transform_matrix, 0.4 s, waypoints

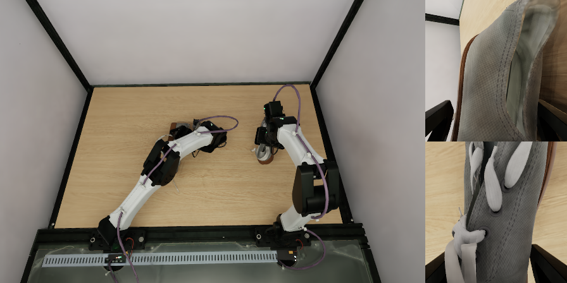R 355 -281 104, 31 -4 -95, -22 -97 -3, 65. L 420 99 46, 49 76 -42, -6 -45 -89, 77. Camera -141 -50 978, 50 0 -87, -2 -100 -1
right matrix: 0.924 -0.220 0.312 0.355 -0.219 -0.975 -0.038 -0.281 0.313 -0.034 -0.949 0.104; gripper: 0.065
left matrix: 0.868 -0.062 0.492 0.420 -0.464 -0.451 0.762 0.099 0.175 -0.890 -0.420 0.046; gripper: 0.077

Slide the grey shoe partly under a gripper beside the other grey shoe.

right matrix: 0.914 -0.221 0.339 0.363 -0.223 -0.974 -0.034 -0.280 0.338 -0.045 -0.940 0.108; gripper: 0.026
left matrix: 0.863 -0.039 0.505 0.425 -0.462 -0.467 0.754 0.094 0.206 -0.884 -0.420 0.045; gripper: 0.036
